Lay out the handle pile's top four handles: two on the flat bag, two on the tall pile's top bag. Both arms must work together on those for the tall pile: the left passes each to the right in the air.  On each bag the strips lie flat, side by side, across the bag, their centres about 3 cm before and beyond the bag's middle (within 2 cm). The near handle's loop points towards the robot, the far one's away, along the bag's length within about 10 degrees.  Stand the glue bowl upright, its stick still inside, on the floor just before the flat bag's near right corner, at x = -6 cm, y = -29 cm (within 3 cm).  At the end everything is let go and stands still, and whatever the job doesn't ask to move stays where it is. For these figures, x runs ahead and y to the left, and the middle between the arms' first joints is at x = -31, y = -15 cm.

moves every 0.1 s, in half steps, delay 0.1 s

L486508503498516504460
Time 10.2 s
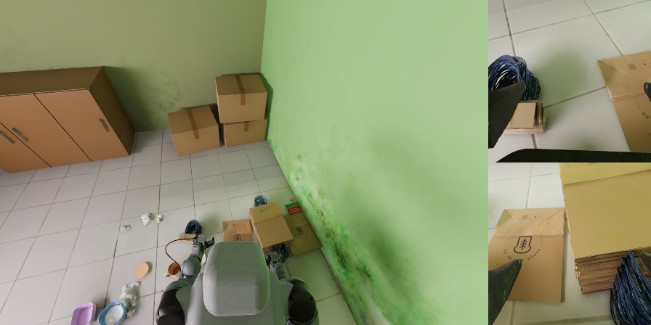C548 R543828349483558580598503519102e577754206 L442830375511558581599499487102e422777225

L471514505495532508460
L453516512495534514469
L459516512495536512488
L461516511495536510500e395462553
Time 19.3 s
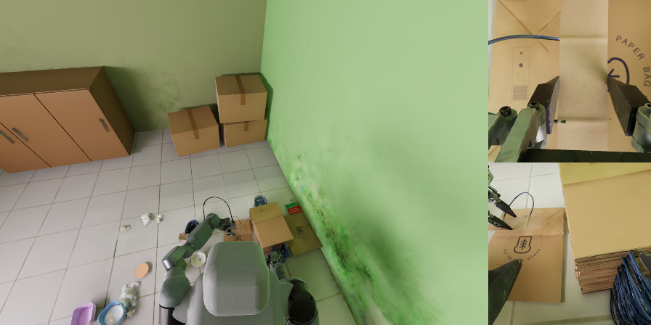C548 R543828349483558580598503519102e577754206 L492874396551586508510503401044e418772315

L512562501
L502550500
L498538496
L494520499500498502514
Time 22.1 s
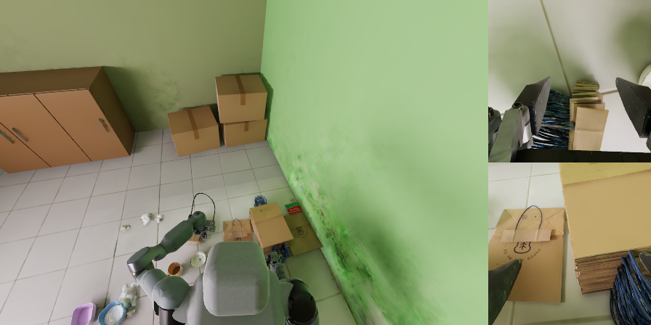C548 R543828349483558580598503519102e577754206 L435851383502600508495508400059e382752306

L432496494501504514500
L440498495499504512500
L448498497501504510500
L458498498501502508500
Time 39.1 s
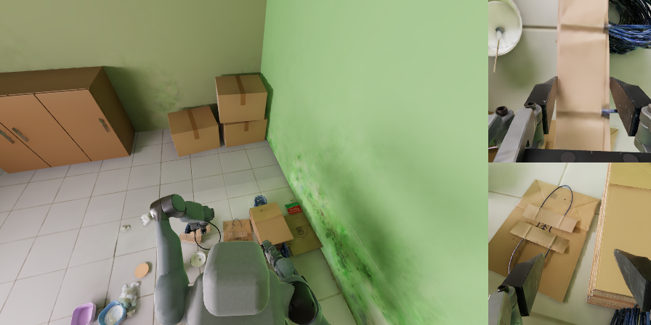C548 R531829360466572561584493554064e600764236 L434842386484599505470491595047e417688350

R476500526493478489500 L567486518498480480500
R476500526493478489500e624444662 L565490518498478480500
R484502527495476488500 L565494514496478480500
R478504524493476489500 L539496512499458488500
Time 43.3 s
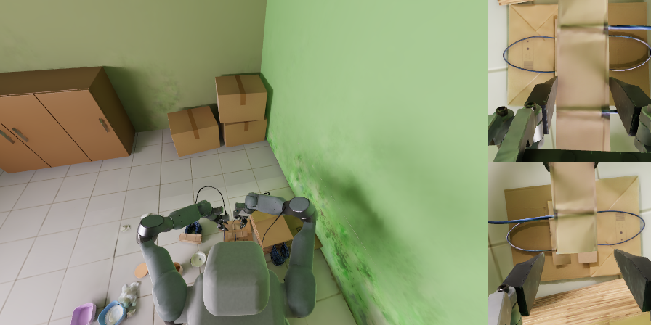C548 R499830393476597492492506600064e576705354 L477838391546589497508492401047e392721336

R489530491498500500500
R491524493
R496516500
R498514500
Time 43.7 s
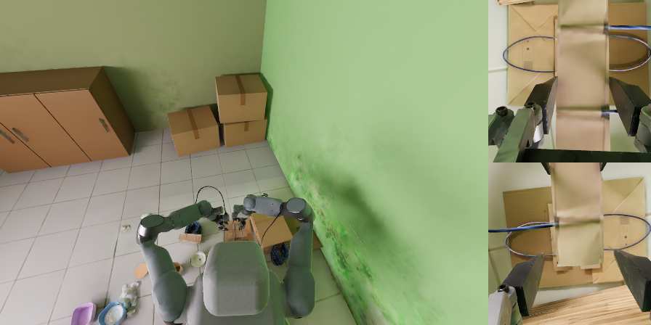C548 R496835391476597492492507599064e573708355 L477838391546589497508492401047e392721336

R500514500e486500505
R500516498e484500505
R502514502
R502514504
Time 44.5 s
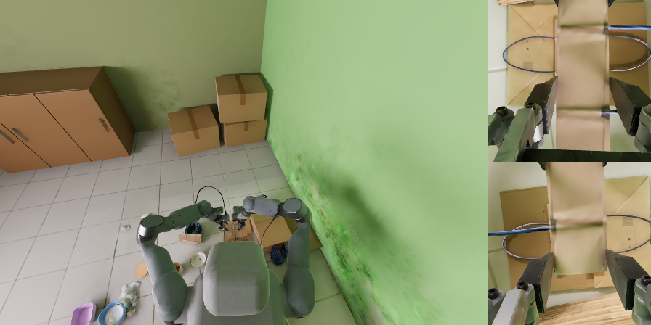C548 R496839391476597491492507599047e570710356 L477838391546589497508492401047e392721336

R500500500500500500493
R500500500500500500493
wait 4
L500500500502498500514
L500500500502498500513
L498500498500500500509
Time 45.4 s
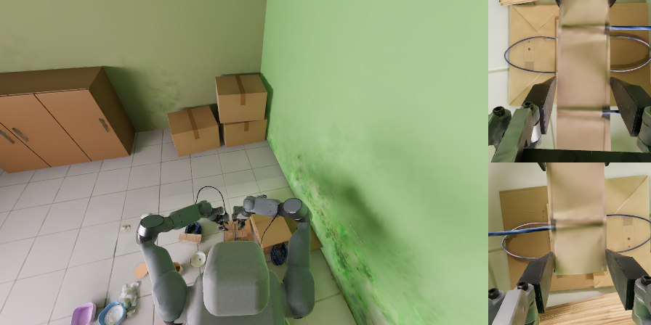C548 R496839391476597491492507599047e570710356 L477838391546589498508493401053e392721336

hold
hold
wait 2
L492484499
L486466499
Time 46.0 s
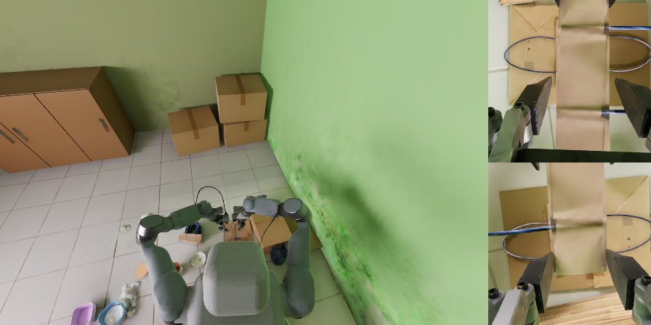C548 R496839391476597491492507599047e571710355 L477837391546589498508493401058e391721335

R528500503 L468458503
R554500505500498500490 L456462502
R573502511500496498490 L444480499
R570500508 L440494497
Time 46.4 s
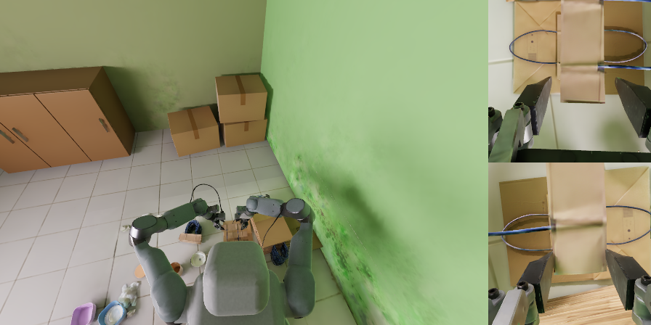C548 R502839392476597491491507599047e574709355 L470831391546589498508493401058e386716332

R569500510500496498490 L438508494502502500500
R571500510498496498490 L438512498
R569500510498496500490 L438518496504502498500e475514470
R571500514500496500490e537504485 L438520496504504498500e475518468
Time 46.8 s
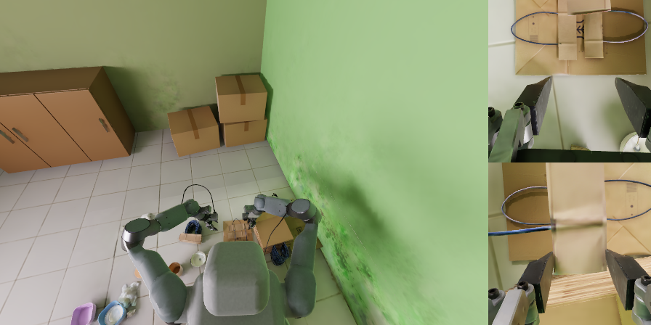C548 R517839393477597488486509599047e581707352 L456832390546589499506496400058e380716326

R573502513500496498490e538506483 L438522494504504498500
R565500510500496500490 L442520499506504499500
R565500510500496500490 L438522496506502499500
R571502510500496500490 L438524494506502499500
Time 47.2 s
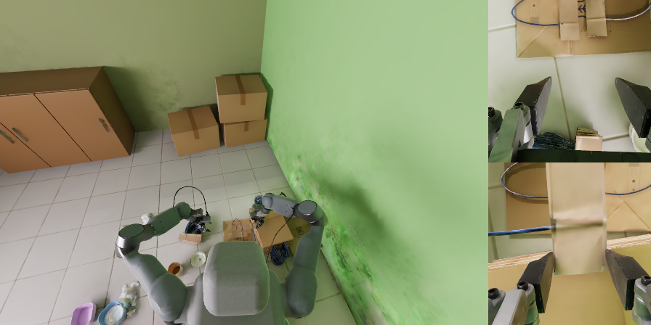C548 R529839395478597487483509598047e587707350 L445836389548588501503499400058e377718321

R573502513500496498490 L436526494506504499500
R573500513498496498490 L438526494504504498500
R571500512498496500490 L436526494504502498500
R575502515500496498490e526512484 L436526496506504501500
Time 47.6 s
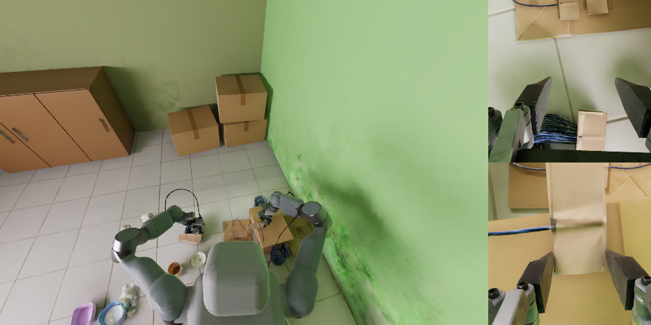C548 R544839397478596485478510597047e591707347 L432841387550587503499504400058e374719317

R575504511500496498490e528514484 L434526496506504501500
R565502510 L438524496506502499500e492520479
R569502512500498500490 L434526494506502499500e492524479
R571502510500496498490 L438526494504502498500
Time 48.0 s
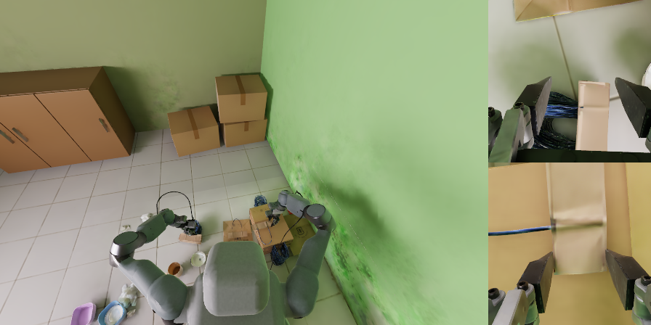C548 R556839398479596484475511596047e595709345 L421845386551586505496508400058e372722314

R548504506 L460516500
R540506506 L464514501502500500500
R542506504 L468514499504504498500
R548506506498500500490 L462518497
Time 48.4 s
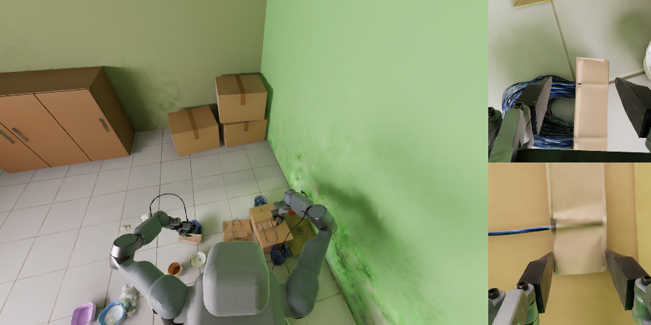C548 R565840399479596484473511596047e596710344 L413849386552585506494511401058e372724313

R534504503 L476510500
R520512504 L482508500502500500500
R512518503 L484508501
R512520501 L482510498
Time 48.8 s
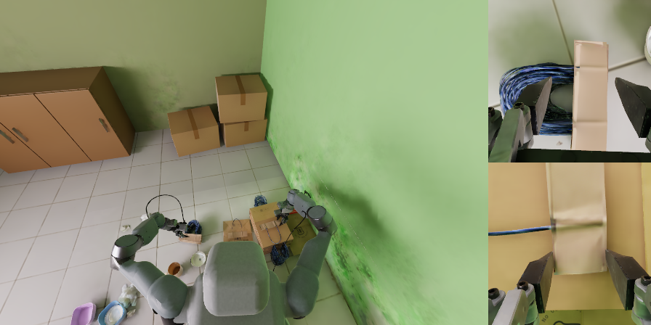C548 R571842400480596483473511596047e597712344 L407851385552585507494512401058e372726312

R510514503 L486508499
R508512503 L488506499502502500500
R508512503 L488506499
R508514503 L486506499e501516494
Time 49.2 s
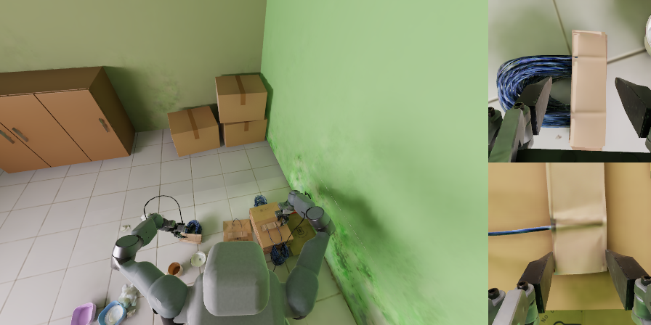C548 R573845400480596482473512596047e596714344 L404852385552585508493513401058e372727312

R506510505 L488506499e501516494
R502506504 L496502504
R502502504e507506495
Re509506495
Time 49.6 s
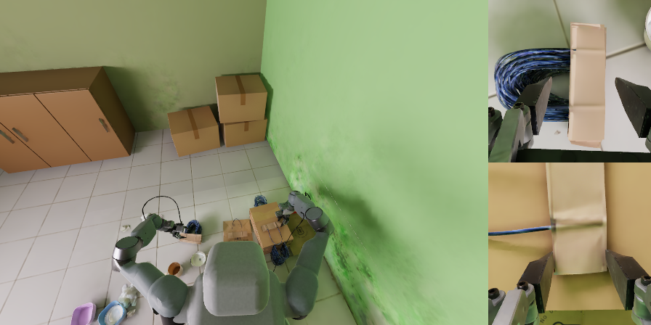C548 R574846400480596483473512596047e595716344 L402853385552585508493513401058e372728311

hold
hold
hold
hold
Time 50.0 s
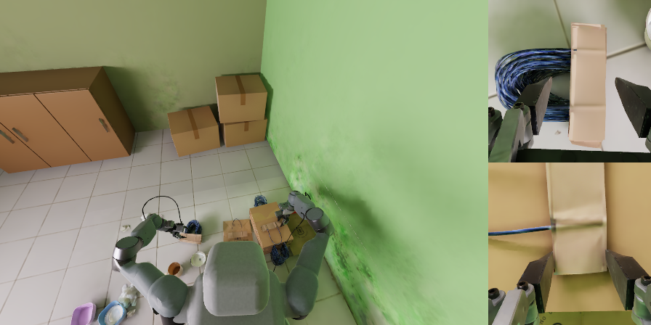C548 R573846400479596483473512596047e596717344 L403853385552585508493513401058e373728312

hold
hold
hold
hold
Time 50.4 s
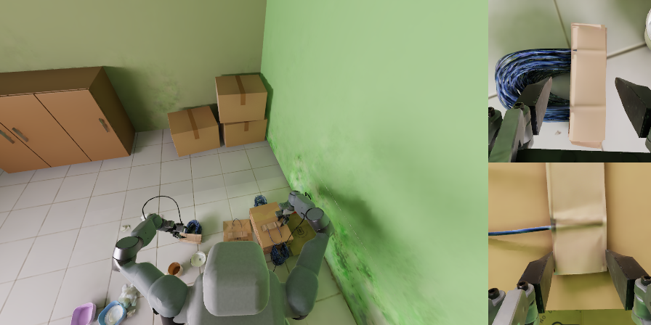C548 R574846400479596483473511596047e596717344 L403853385552585508493513401058e373729312

R500500498500500500514 L498526500
R500498498500500500512 L496552500
R498490500500500500509 L494562497
R496484502 L488558499
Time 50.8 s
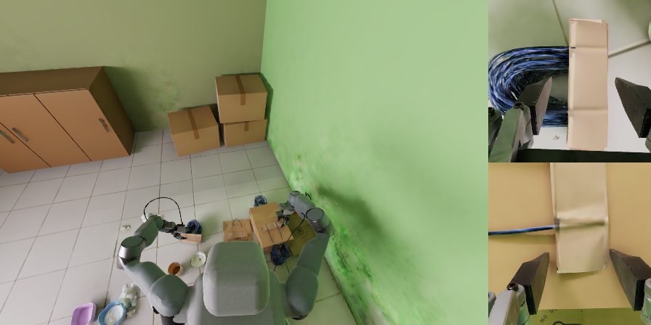C548 R574846400480596483474512596057e596717343 L403859385552585508492514401058e376733314

R496476502502498500506 L488546501
R496474500500498500506 L492536501
R494470499 L492524503
R492470499 L496518502e512526495
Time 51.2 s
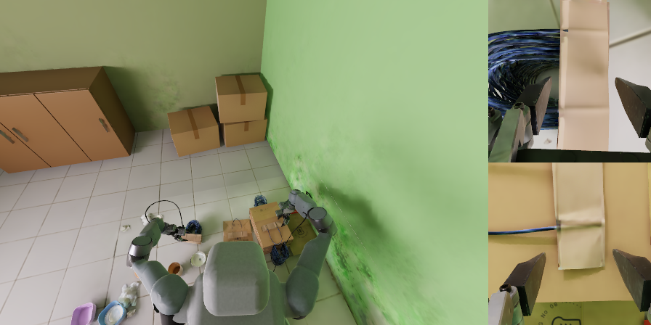C548 R574842400480597483473511596063e598713343 L402868385552585507492513401058e382740317

R492468499 L496510502500498500481e505518492
R490470497 L500502504500496500481
R490470497 L498480502500498500487
R490470497 L500462502500500500494
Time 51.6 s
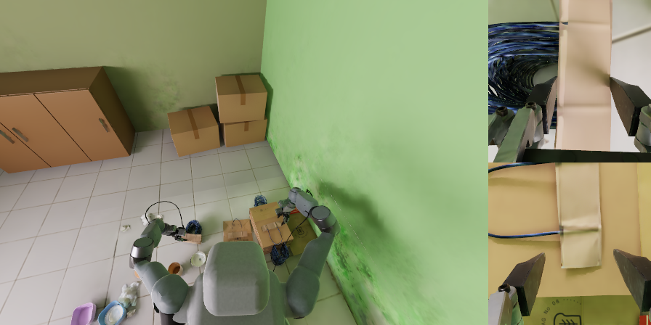C548 R572836400480596483473511596063e599709342 L402870385552585508493513401047e383743316

R490476499 L498460504500500500494
R492484499 L506470503500502498493
R494490497 L504478500
R496492498 L500480502500500500504e485492485
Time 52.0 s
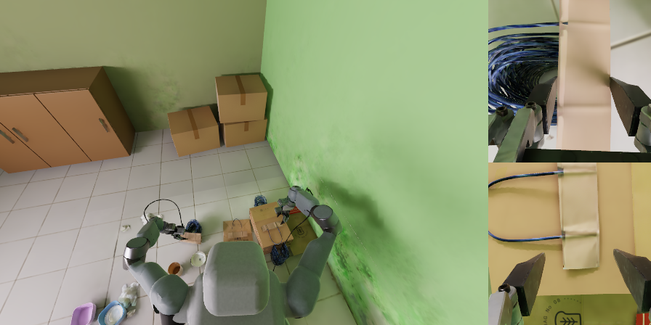C548 R571832400480596483473511596063e600707342 L402863385552585507493513401047e378738314

R498492498 L498482502e485494483
R498492500 L502482504502498500490
R496490500 L500484500
R496492500 L502484502500500498504
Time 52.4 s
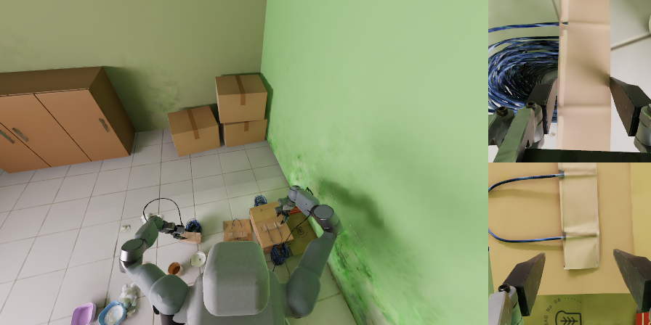C548 R570831400480596483473511596063e601706341 L402860385551586507493513401047e376737312

R498494498 L502492502
Re507504495 L500496504
L500498504
R494500499 L500498504
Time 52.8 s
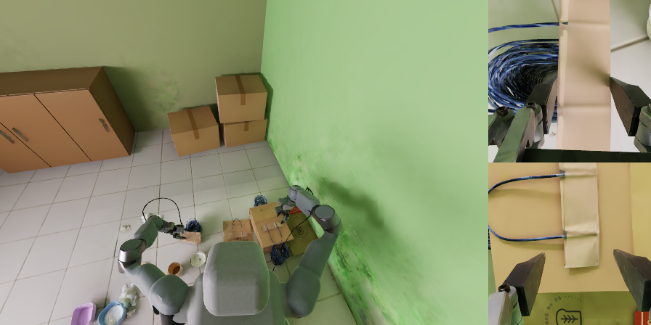C548 R570830400480597483473511596063e601706341 L402859385552585507493512401047e375736311

R496500500
hold
hold
hold
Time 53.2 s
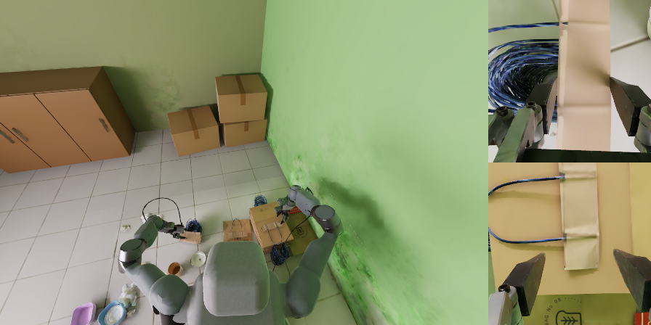C548 R570830400480596483473511596063e601706341 L402859385552585507493513401047e375734311

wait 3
R474500496502502500500 L518476502500498502500
R448500493504504500500 L536452501498496502500
R430498492504504502500 L556446503
R430496492 L566454502498498498500
R430498492502502502500 L572462500
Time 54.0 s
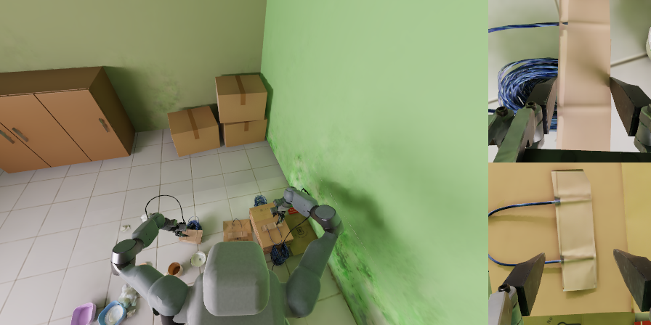C548 R561830399479597485476510597063e601705341 L408851386551586508496511401047e372730309

R428498492504504500500 L572466502498498498500
R431498490504504500500e500506500 L574474503496498500500
R429496490504502502500e498510502 L572476504
R428498492504504504500 L576478505498498498500e504508502
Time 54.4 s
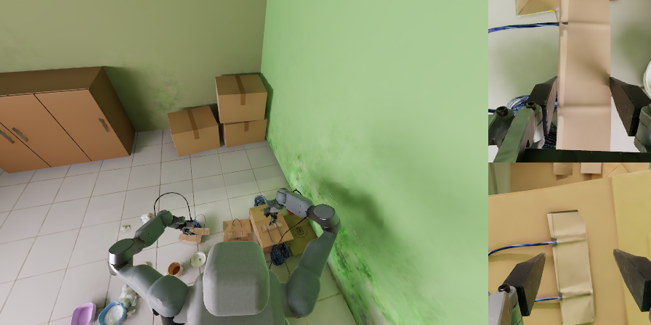C548 R546830398479597489480507598063e599705342 L424845387550586507499509400047e371728309

R433500490 L576480503e506514503
R431500488502502502500 L576486499496498500500
R433500490504504500500 L576490501
R433500488504504500500 L578488505498498498500
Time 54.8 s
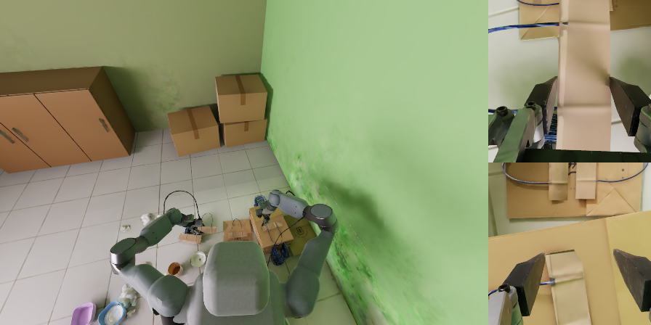C548 R535830397478597492483505598063e597706344 L436842388550586506501507400047e372729310

R431498488502504502500 L574488505498496500500
R431500488502504502500e485518509 L574490503498496500500
R433500490504504502500e483520509 L578488503498498500500
R431500488 L574492503496498500500
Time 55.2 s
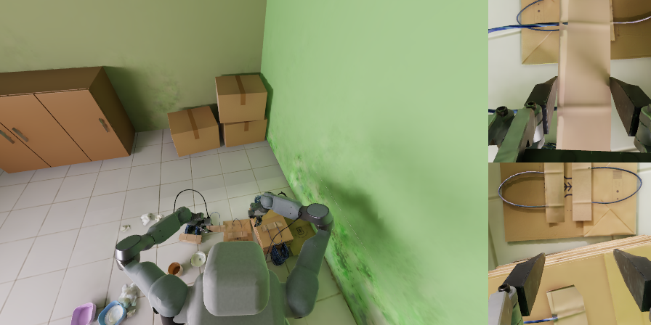C548 R522830395477597495487502599063e594708346 L451840389550586506504505400047e375731314

R433498490504502500500 L576492505e524524520
R438500492504504500500 L566494506498498500500e523526516
R447500489 L556498501
R459500492502502502500 L544500500498498500500
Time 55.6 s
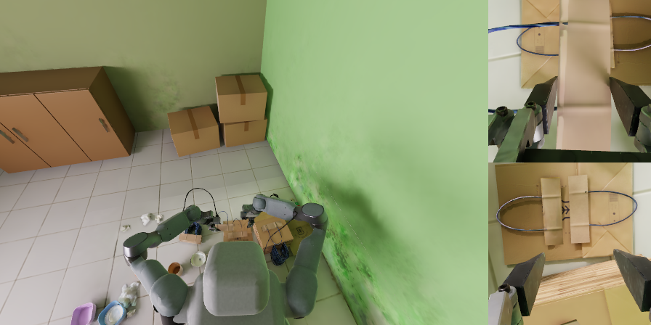C548 R508830393477597497489500599063e589710348 L467838390550586506506503400047e380735319

R474498496 L524500498
R480500494e483488509 L522500498
R478500496e477484512 L522502500
R482500500502500498500 L524500498498498500500
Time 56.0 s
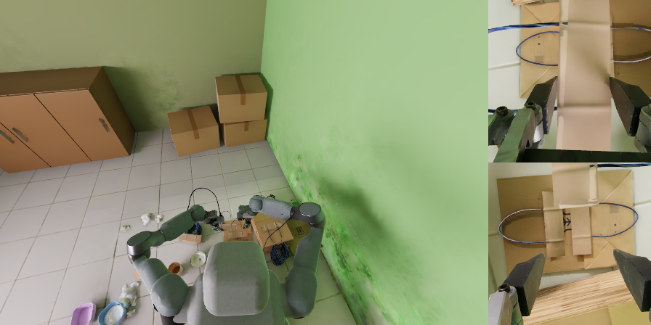C548 R504830392476597498490500600063e587710350 L471838391550586506507503400047e382736321

R488500501 L518500498
R488500499 L516502499
R484500499 L516502497
R484500499502502500500e481480510 L514502499
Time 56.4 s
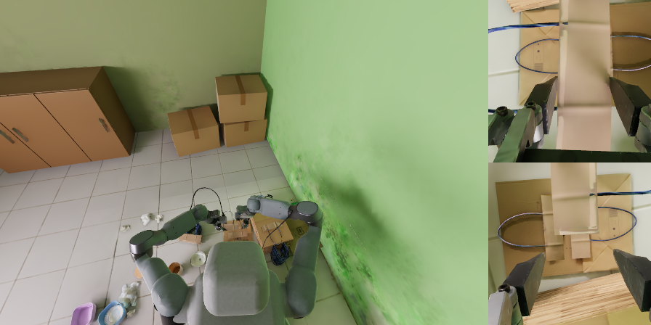C548 R501830392476597499491499600063e584709351 L475837391550586505507502400047e384737322

R486500499e479476510 L514502499
L510502499
hold
hold
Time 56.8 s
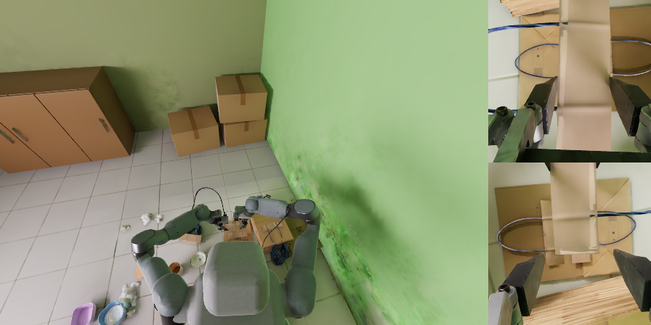C548 R499830392476597500492498600063e581707352 L477837391550586505507502400047e385737323

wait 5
R492512499
R486522499
R486526497
R492520499
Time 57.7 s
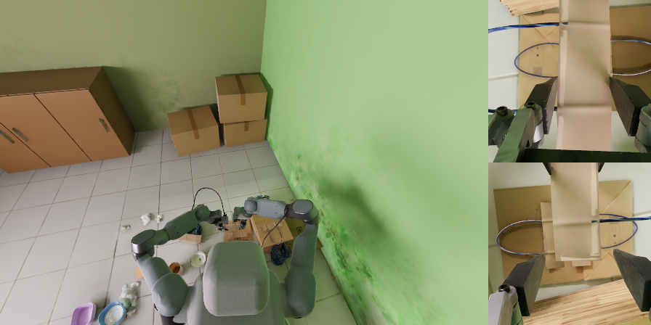C548 R497833391476597500491498600063e579708353 L477838391550586505508502400047e385737323

R496512502e481490506
R498512502e481484508
R503514506
R504516504
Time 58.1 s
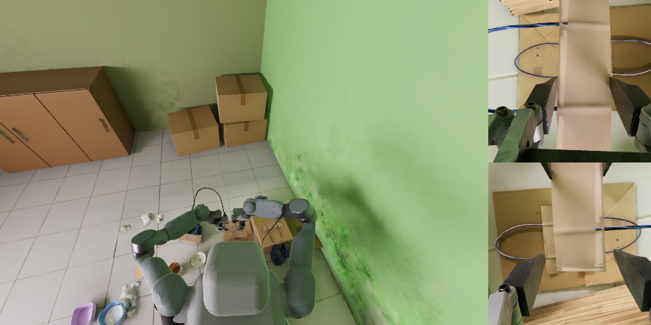C548 R496836391476597500491498600063e576708354 L477838391550586505508502400047e385737323

R500516500
R500514500 L500500500500498500490
R502508500500502500476e492494503 L500500500500498500504
R502504502500502500476e492490503
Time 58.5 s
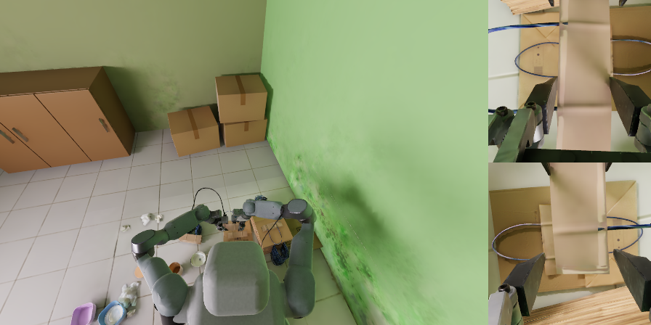C548 R495838391476597500492498600060e575709354 L477838391550587506508502400047e385738323

R504500502502500498483 L498500500500500500490
R502502500500500500493
R502502500500500500493 L498500500500500500504
R504502500500500500493
